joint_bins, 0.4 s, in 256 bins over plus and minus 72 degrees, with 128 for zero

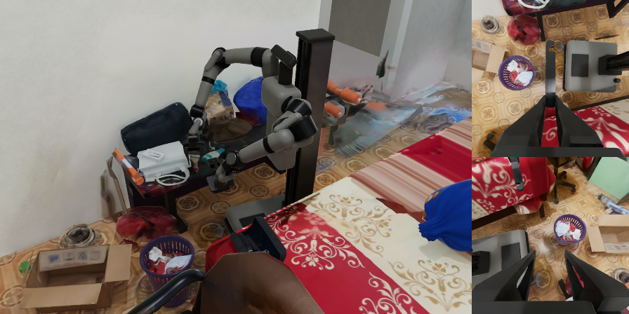R joints -76 48 -109 -91 55 -12 -23, 384 -92 250, 17 70 -69, 97 -24 0, 51. L joints 29 128 33 -139 60 12 -39, 352 168 269, -2 -46 -89, -100 -3 4, 16. Camera 763 1490 1386, -29 -77 -56, -94 35 0

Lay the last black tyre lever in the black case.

137 142 133 124 144 134 151 176 95 125 87 132 113 119 113 0
